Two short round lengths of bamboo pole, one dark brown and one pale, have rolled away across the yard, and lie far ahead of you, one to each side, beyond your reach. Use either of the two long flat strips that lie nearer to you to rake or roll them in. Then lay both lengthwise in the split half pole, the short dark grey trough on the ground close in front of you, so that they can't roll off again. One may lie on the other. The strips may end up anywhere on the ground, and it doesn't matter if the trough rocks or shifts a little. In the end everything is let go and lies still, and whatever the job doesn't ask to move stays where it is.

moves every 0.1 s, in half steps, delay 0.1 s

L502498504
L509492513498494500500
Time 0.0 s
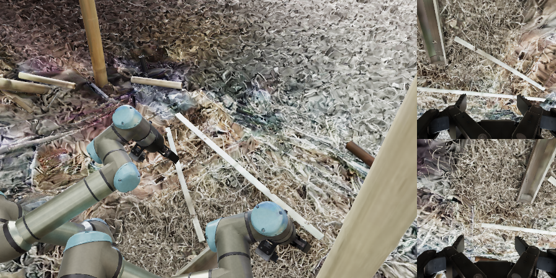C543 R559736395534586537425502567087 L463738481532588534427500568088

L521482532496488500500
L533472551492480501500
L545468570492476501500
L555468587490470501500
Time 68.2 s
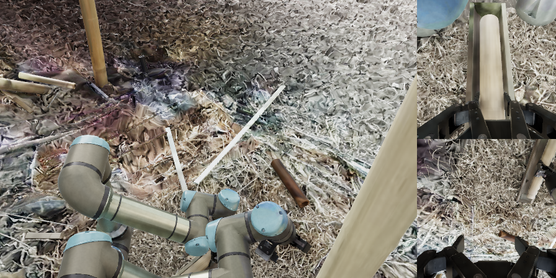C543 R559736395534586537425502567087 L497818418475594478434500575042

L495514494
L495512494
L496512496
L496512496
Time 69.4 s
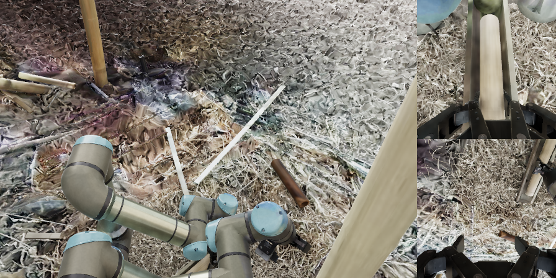C543 R559736395534586537425502567087 L496823417475594478434500575042

L498508500
L498506500
L500508500
L498508498
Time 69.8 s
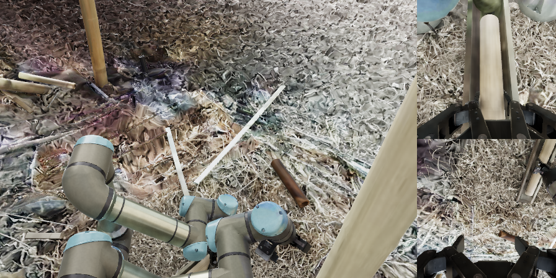C543 R559736395534586537425502567087 L496824417475594478434500575042

L498508498
L498506498
L500506500
L498504500
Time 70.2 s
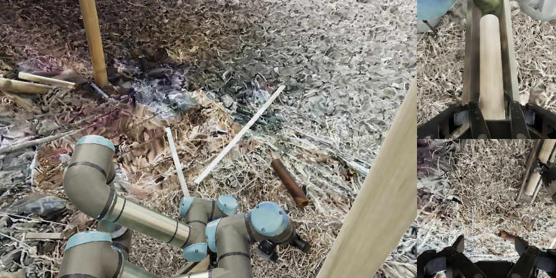C543 R559736395534586537425502567087 L496825417475594478434500575042

hold
hold
hold
L500500500498500502514
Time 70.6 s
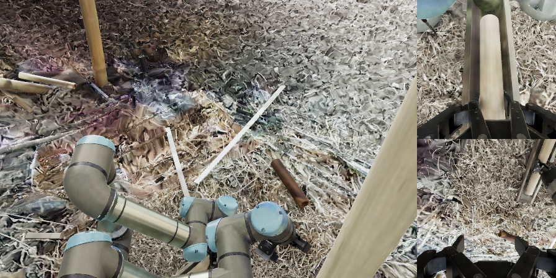C543 R559736395534586537425502567087 L496825417475594478434500575042

L500500500498500502506
L502500500498500500506
hold
L500456500
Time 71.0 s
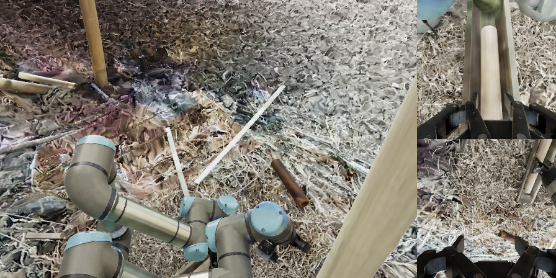C543 R559736395534586537425502567087 L496825417475594477434500575049

L500412500
L502422500
L502468500
hold
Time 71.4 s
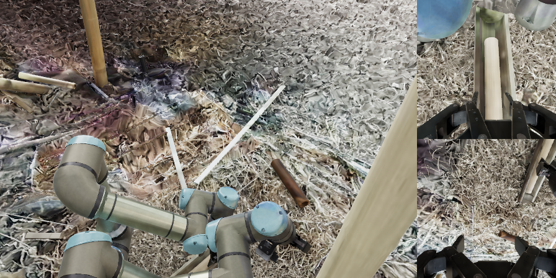C543 R559736395534586537425502567087 L496814417475594477434500575047

hold
L508472519500500502529
L516442537500500502529
L521418552500500500528
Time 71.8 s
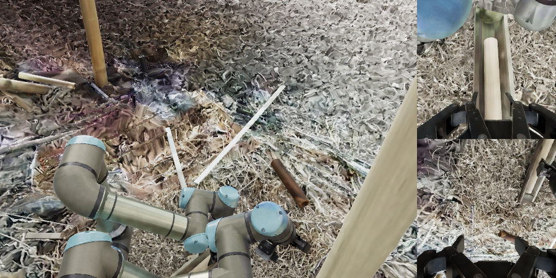C543 R559736395534586537425502567087 L496812418474594477434500575055

L521418550502500500515
L521416550
L521416550
L513448533
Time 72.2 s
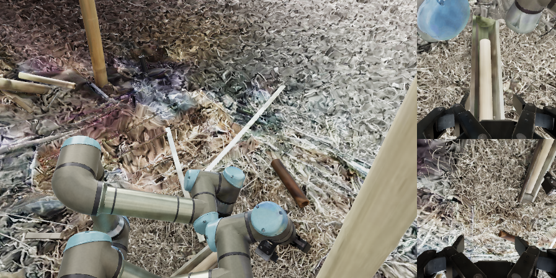C543 R559736395534586537425502567087 L500797428474594478434499575077

L505478514
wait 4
L506498501500498500500
L523494508500494500500
L548486517500488498500
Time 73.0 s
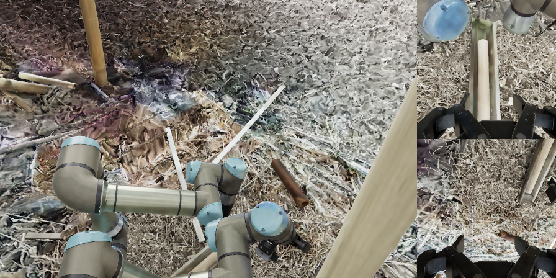C543 R559736395534586537425502567087 L502792431474594478433499574077

L573478529500482498500
L596474538500476496500
L616472551502472496500
L629474563502468496500
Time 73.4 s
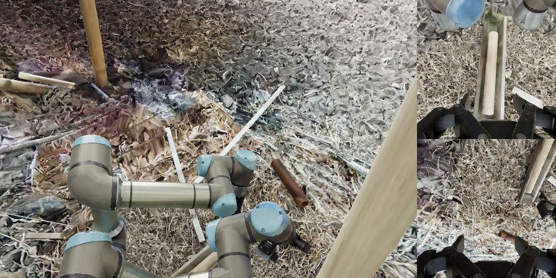C543 R559736395534586537425502567087 L516788436479594475425501566077

L643476578500464496500
L648482594500460496500
L651490605500458496500
L648498616500456496500
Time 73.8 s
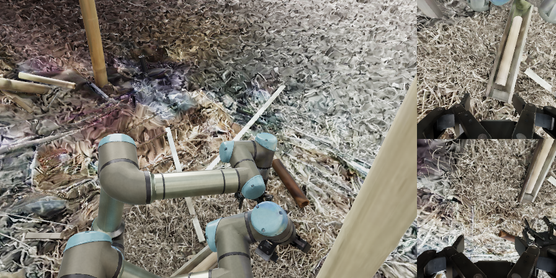C543 R559736395534586537425502567087 L542784450488595472412503547077

L643508626498454496500
L632518635498454496500
L621528643498456496500
L605536644498456496500
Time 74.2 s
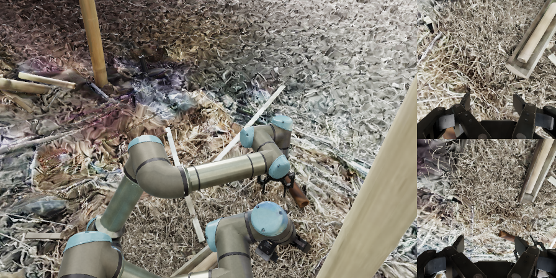C543 R559736395534586537425502567087 L568785473499595469402506520077

L589542644498458496500
L574548637496458496500
L559550631496462496500
L544554620496466496500
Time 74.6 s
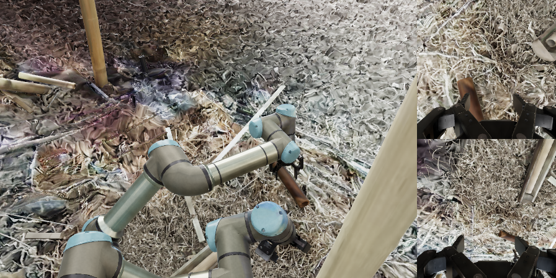C543 R559736395534586537425502567087 L584792499510594468401508494077

L531550607498470496500
L519546593498474498500
L512538575498478498500
L506530556498484498500
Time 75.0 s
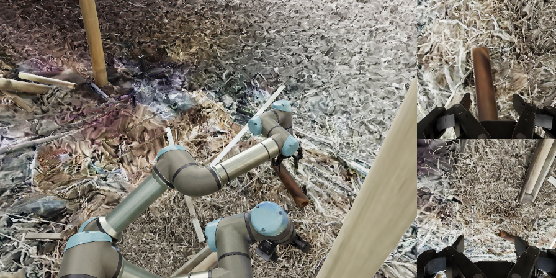C543 R559736395534586537425502567087 L590801518518594469404510475077

L503520532498490498500
L502510516
L501504506
L498504502
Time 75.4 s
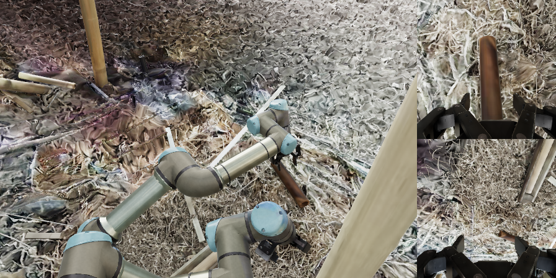C543 R559736395534586537425502567087 L590804523520593470405511469077

hold
hold
hold
hold
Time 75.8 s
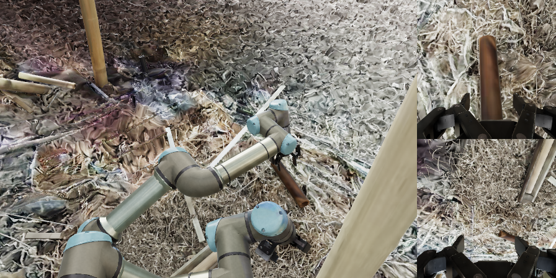C543 R559736395534586537425502567087 L590804523520593470405511469077

L507528491500498504500
L521580470503494508500
L524604457503492508500
L515570468502494504500
L505512491
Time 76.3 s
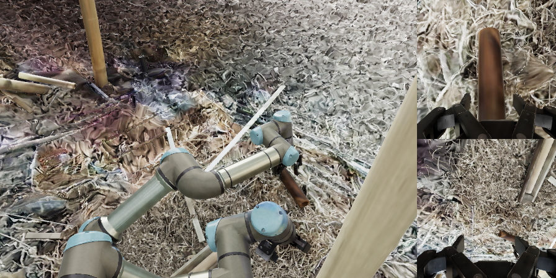C543 R559736395534586537425502567087 L593817518518594471406507466077

L502494500
L500496498
hold
hold
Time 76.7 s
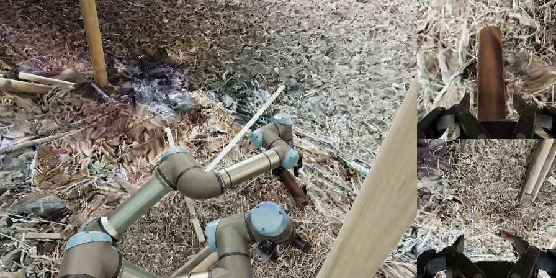C543 R559736395534586537425502567087 L593818518518594472406508466077

L502496500
L502496500
hold
hold
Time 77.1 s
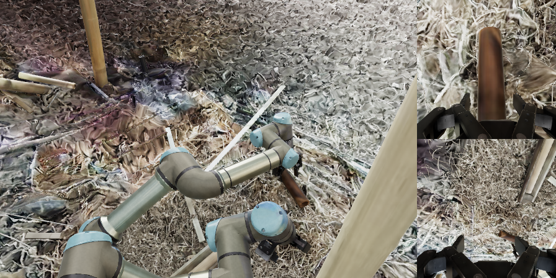C543 R559736395534586537425502567087 L593818518518594472406508466077

hold
L502502498500500500490
L502504498500500500490
L502506498500500500490
L500508498
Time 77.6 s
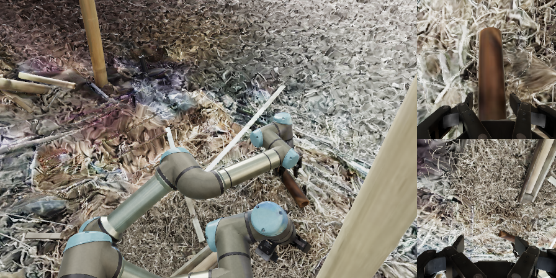C543 R559736395534586537425502567087 L594818518518594472406508466067

L500508498
L500508498
L502506498
L502508498
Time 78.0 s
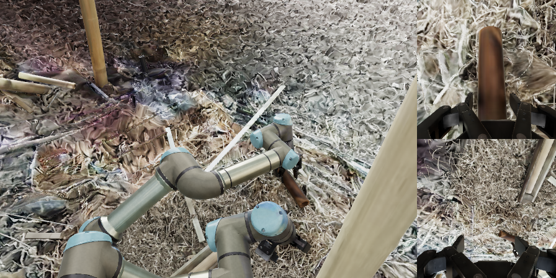C543 R559736395534586537425502567087 L594819518518594472406508466067

L502506498
L500508498
L500510496
L500510498
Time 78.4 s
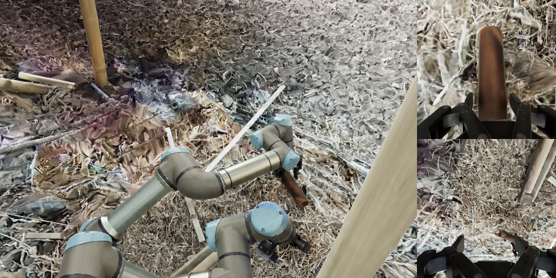C543 R559736395534586537425502567087 L594819517518594472406508466067

L500508498
L500506498
L500508498
L502504498
